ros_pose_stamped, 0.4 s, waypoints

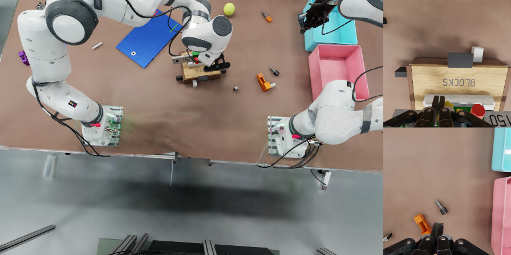R 397 -465 292, 0 0 -100, 0 -100 0, 1. L 305 -53 146, 20 3 -98, -25 97 -2, 1. Camera -246 9 1035, 22 1 -98, 6 -100 0
right_pose: {position: {x: 0.3971, y: -0.4648, z: 0.2923}, orientation: {x: -1.000, y: 0.000, z: 0.002, w: 0.001}}
right_gripper: {position: 0.0006}
left_pose: {position: {x: 0.3048, y: -0.0533, z: 0.1458}, orientation: {x: -0.127, y: 0.987, z: 0.003, w: 0.099}}
left_gripper: {position: 0.0012}

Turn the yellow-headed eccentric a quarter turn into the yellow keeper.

right_pose: {position: {x: 0.3972, y: -0.4648, z: 0.2922}, orientation: {x: -1.000, y: 0.000, z: 0.002, w: 0.001}}
right_gripper: {position: 0.0000}
left_pose: {position: {x: 0.3236, y: -0.0365, z: 0.1519}, orientation: {x: -0.117, y: 0.989, z: 0.012, w: 0.088}}
left_gripper: {position: 0.0016}
